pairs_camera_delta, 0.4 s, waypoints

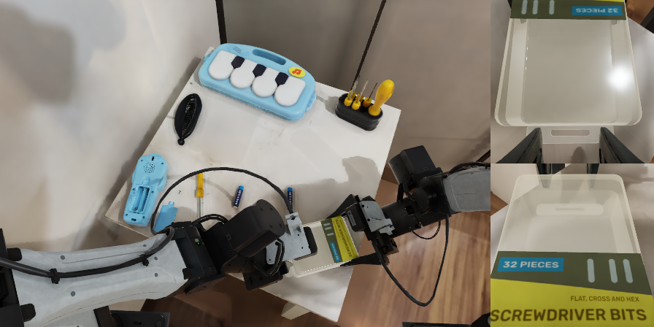R 177 146 690, -83 43 36, -27 -87 42, 83. L 67 163 658, 60 20 77, 26 87 -43, 38. Camera 709, -2 -43 -90

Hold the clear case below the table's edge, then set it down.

R: grip=-7 | L: position x=+71 y=-55 z=-67 rotation rx=+2.4 ry=+5.4 rz=-2.8 grip=-1
